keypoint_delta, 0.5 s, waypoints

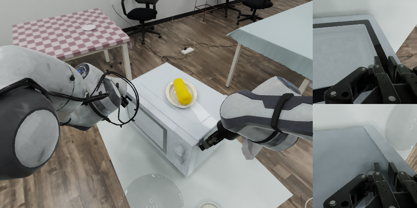R 162 607 389, -44 89 8, -71 -29 -65, 19. L -170 625 656, 22 84 49, -68 -23 70, 18. Camera 826, -2 70 71, 100 3 0

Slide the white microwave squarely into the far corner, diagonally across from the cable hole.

R497499500504502504497500499 L502495506504498500497497507
